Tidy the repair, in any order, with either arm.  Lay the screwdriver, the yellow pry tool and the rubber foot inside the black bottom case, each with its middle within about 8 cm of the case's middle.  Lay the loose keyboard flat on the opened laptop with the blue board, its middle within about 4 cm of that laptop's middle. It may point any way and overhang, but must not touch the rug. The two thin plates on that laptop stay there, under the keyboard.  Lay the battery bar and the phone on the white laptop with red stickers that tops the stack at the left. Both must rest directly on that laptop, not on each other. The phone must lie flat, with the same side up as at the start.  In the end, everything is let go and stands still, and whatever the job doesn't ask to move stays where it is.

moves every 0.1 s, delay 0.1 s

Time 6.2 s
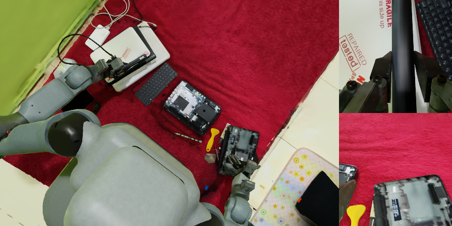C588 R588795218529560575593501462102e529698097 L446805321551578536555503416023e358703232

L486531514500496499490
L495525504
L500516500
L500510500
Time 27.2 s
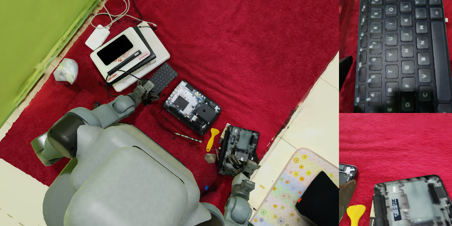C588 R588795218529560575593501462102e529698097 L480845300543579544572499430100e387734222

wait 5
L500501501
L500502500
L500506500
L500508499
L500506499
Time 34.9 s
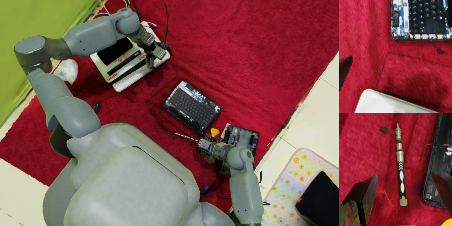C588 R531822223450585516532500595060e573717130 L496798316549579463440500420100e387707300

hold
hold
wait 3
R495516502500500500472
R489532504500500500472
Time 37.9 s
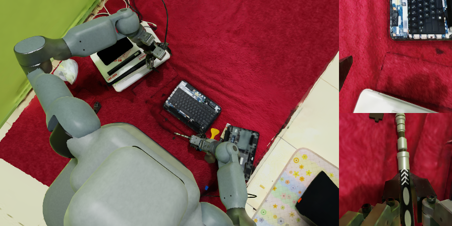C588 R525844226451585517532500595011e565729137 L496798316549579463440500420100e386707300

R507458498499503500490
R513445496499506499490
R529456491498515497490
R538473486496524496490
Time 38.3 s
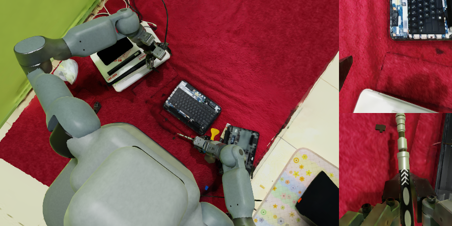C588 R530829224453586519540502591011e568722131 L496798316549579463440500420100e386707300

R547490478494529495490
R548497478496530496490
R549501477497530497490
R549502476498530498490
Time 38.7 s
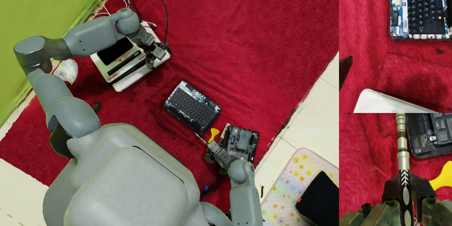C588 R551825217470590532577503563011e566709118 L496798316549579463440500420100e386707300

R551502476499530499490
R551504474499530499490
R553504475501531500490
R551503475503531501490
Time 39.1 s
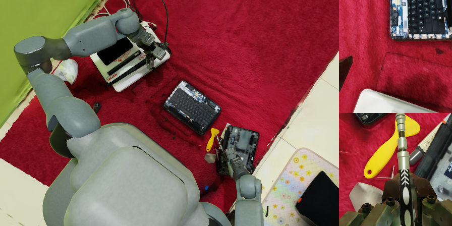C588 R569826211485590541596502530011e561704110 L496798316549579463440500420100e386707300

R552506474504531502490
R551508476506530503490
R544521479505523502490
R537533481503517501490
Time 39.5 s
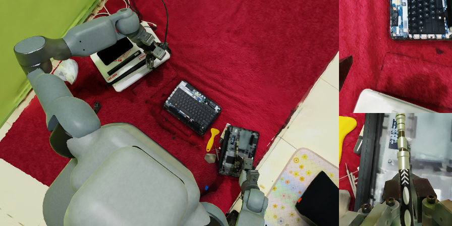C588 R590830202503586552599506485011e549708107 L496798316549579463440500420100e386707300

R521531490501509501490
R508525496
R501515500
R500510500
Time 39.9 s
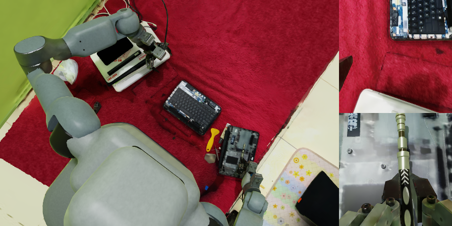C588 R595840199506585552597507478011e546714110 L496798316549579463440500420100e386707300

R500505500
hold
hold
hold
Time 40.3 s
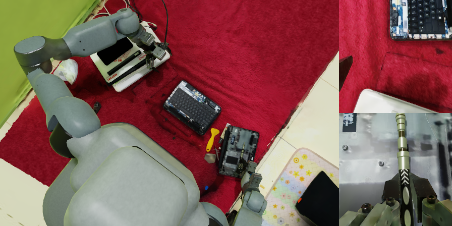C588 R595841199506585552597507478011e546715111 L496798316549579463440500420100e386707300

hold
R500499501500500500540
R500499500500500500540
R500489500500500500540
R500478500500500500528
R489465504500501499515
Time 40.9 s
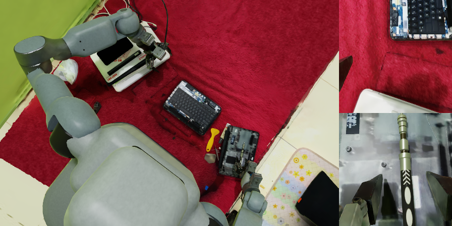C588 R595837199506585552597507477057e545713108 L496798316549579463440500420100e386707300

R477458507500502499507
R456467514500503499500
R447478517500505498500
R436487519500505499500
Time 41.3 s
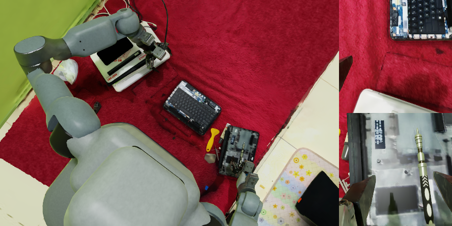C588 R582825203512585550596503471064e537707103 L496798316549579463440500420100e386707300

R436491519500505498500
R439493519500504499500
R441494518500504500500e469503500
R457494513
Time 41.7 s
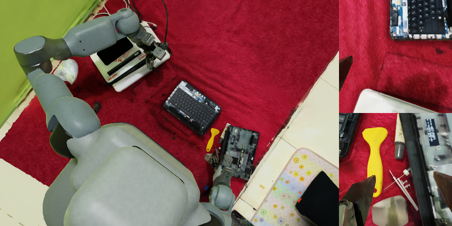C588 R562823209518585549594500466064e524708101 L496798316549579463440500420100e386707300

R466496509500501500500
R484498504
R492500501
hold
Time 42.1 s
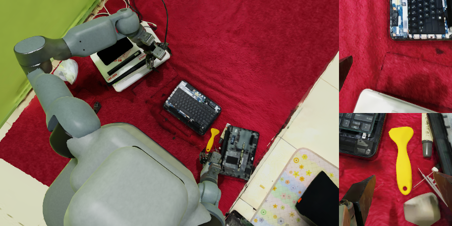C588 R552822212519585549593500464064e518709102 L496798316549579463440500420100e386707300

hold
R503516504500500500480
R506532509500500500480
R508546512500501500486
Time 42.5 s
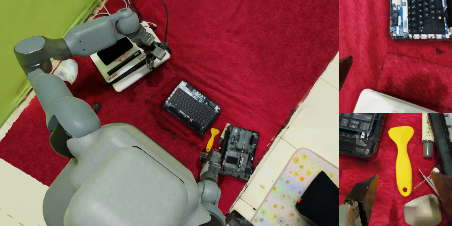C588 R553828214519585549593500464048e518713105 L496798316549579463440500420100e386707300

R508552512
R505542508
R503529504
R501517502
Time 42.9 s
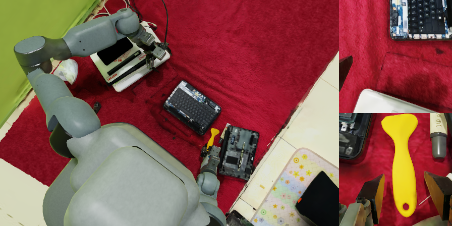C588 R555843218520585549593500463045e519723112 L496798316549579463440500420100e386707300

R500511501
R500505500e506502502
Re505500500
hold
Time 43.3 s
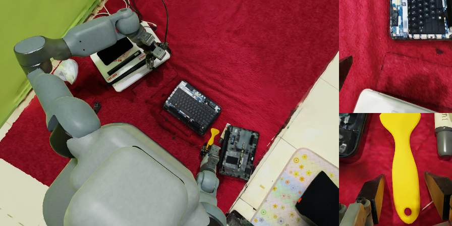C588 R555846218519585549593500463045e520725114 L496798316549579463440500420100e386707300

hold
hold
R500501499500500500471
R500501499499500500471
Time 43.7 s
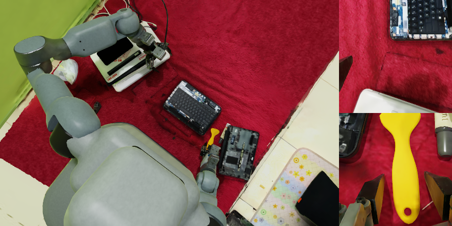C588 R555846219520585549593500463041e520725114 L496798316549579463440500420100e386707300

R500501499499500501480
R499501499500500501485
R499501499500500500485
R500501499500500500485
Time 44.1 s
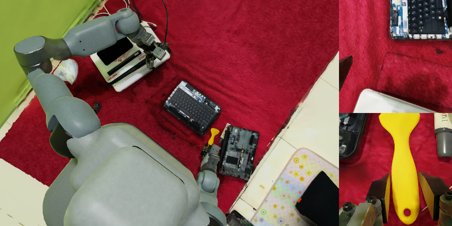C588 R555846219519585549593500463032e521725113 L496798316549579463440500420100e386707300

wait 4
R500490499
R500479499
R506459501500499500490
R512444502501498500490
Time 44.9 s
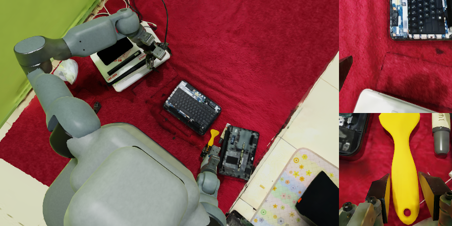C588 R555841217518586547593501463032e522722111 L496798316549579463440500420100e386707300

R535452500503495501490
R551467497503493502490
R568488491501493500490
R568503491501492501490e558489507
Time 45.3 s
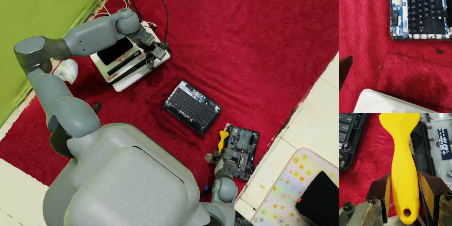C588 R571826215510586551596506472032e535714107 L496798316549579463440500420100e386707300

R556521491501494501490e547500513
R541532493500496500490
R515531496
R508522500
